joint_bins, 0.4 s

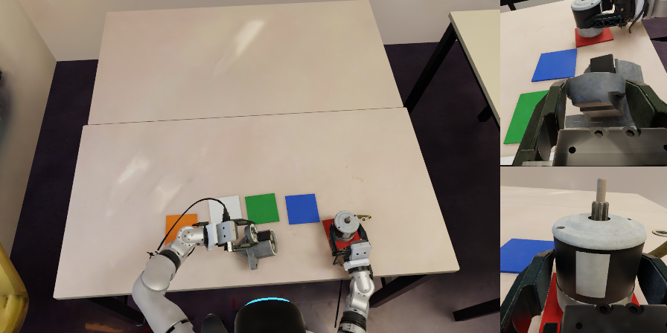R joints -5 -9 -24 17 10 -19 30, 339 -244 54, 99 12 7, 12 -99 1, 70. L joints -75 51 -109 26 -83 -42 -47, 313 21 103, 14 -95 -27, -98 -9 -20, 50. Camera -18 41 1085, 48 -2 -88, -5 -100 0

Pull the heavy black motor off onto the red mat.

129 129 129 126 127 130 127 253 128 128 128 128 128 128 128 95
